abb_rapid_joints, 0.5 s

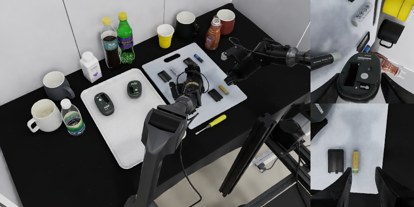R joints 15 71 -40 -7 45 18, 250 -249 81, 34 2 -94, 5 -100 0, 35. L joints -58 122 -75 -32 -21 -84, 353 -157 64, 63 -65 -42, 53 -3 85, 60. Camera -196 373 952, 48 -30 -83, -53 -85 0
T_ROB_R: MoveAbsJ [14.9,71.3,-40.3,-7.0,44.6,17.6], vmax, fine, tool0;
T_ROB_R: g_MoveTo 35.5;
T_ROB_L: MoveAbsJ [-57.8,122.4,-75.4,-31.9,-20.6,-83.8], vmax, fine, tool0;
T_ROB_L: g_MoveTo 60.1;

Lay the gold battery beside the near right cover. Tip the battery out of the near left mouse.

T_ROB_R: g_MoveTo 36.4;
T_ROB_L: MoveAbsJ [-58.5,114.8,-64.9,-38.6,-25.5,-41.8], vmax, fine, tool0;
T_ROB_L: g_MoveTo 19.2;
